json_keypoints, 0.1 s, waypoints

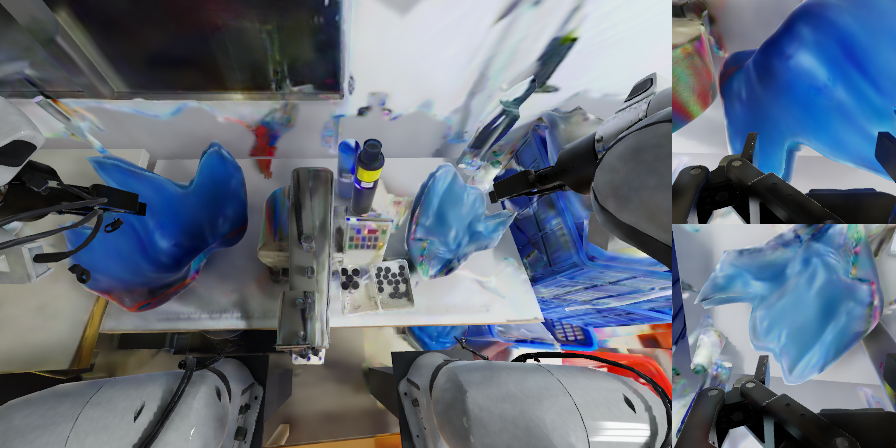R 315 -330 344, 29 5 -96, -15 99 1, 88. L 297 354 338, 33 -7 -94, 3 100 -7, 88. Camera 70 1 718, 46 -3 -89, -3 -100 2
{"right": {"points": [279.9, -336.7, 458.8, 322.8, -383.5, 343.6, 306.5, -276.9, 344.8]}, "left": {"points": [257.9, 362.3, 451.0, 298.4, 407.7, 334.4, 295.7, 300.2, 341.4]}}

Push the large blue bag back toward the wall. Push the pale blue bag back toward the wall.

{"right": {"points": [274.1, -348.4, 434.7, 309.3, -393.8, 316.3, 286.4, -288.5, 318.2]}, "left": {"points": [237.5, 382.4, 428.1, 276.2, 426.5, 310.4, 273.6, 319.0, 318.6]}}
